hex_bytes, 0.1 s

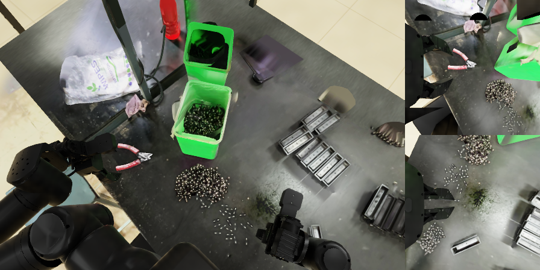R 204 927 11, 0 100 2, 92 1 -38, 21. L -293 900 244, 23 96 17, 29 10 -95, 74. Camera 991, 0 93 36, 100 0 0

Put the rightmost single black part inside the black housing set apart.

7F27E08368057E981FCD18008008008008008004E9
